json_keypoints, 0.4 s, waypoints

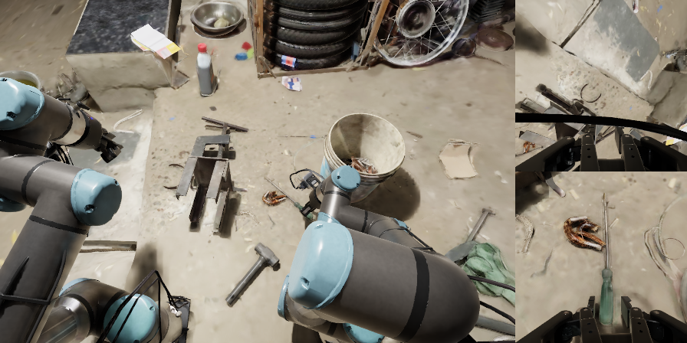R 386 -211 48, 19 18 -97, 66 -75 -1, 39. L 377 342 437, 49 -1 -87, 70 60 39, 30. Camera -88 -15 989, 56 -1 -83, -1 -100 1
{"right": {"points": [362.8, -231.9, 163.6, 365.9, -188.5, 47.9, 405.4, -232.9, 47.6]}, "left": {"points": [317.8, 343.1, 541.1, 394.3, 357.0, 446.4, 359.7, 326.9, 427.0]}}

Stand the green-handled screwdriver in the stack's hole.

{"right": {"points": [369.6, -222.0, 132.5, 370.2, -175.9, 16.8, 414.6, -225.7, 16.5]}, "left": {"points": [317.8, 343.0, 541.2, 394.2, 356.8, 446.4, 359.8, 326.9, 427.2]}}
